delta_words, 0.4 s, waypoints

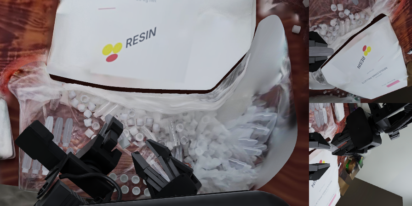R -17 718 93, -63 0 77, 73 -34 60, 29. L -85 727 140, 20 67 71, 66 -63 41, 18. Camera 915, 0 97 26, 100 0 0

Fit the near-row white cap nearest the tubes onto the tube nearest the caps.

R right 62 down 2 near 12 tipaway 0 open 1 L left 30 down 50 near 20 tipnear 4 cw 17 tipleft 18 close 14
